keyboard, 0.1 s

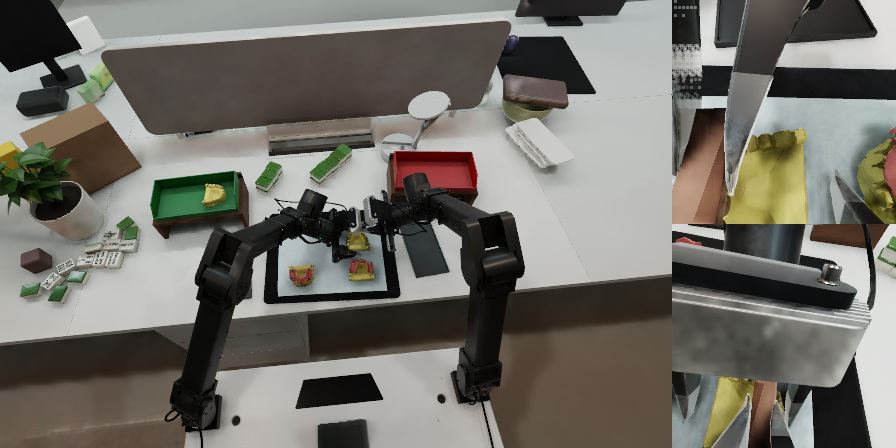R 61 818 505, -84 54 2, -7 -14 99, 14. L 41 868 488, 79 61 2, 4 -3 -100, 77. Camera 887, -1 84 54, 100 2 0

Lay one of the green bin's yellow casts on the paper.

R> f2 x4 L> a2 r2
